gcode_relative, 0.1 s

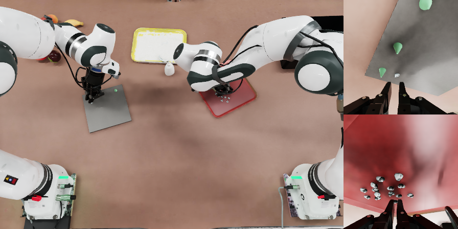R 407 -242 24, -12 -69 -72, 99 -14 -2, 8. L 358 403 47, -41 40 -82, -69 -73 0, 16. Camera -93 15 1045, 35 1 -94, 0 -100 -1

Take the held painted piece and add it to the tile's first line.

T1 G91 G1 X-0.4 Y21.2 Z14.8 A5.9 B-0.4 C0.3 S0.2
T2 G91 G1 X3.6 Y-21.2 Z12.7 A-5.5 B2.9 C1.6 S16.7
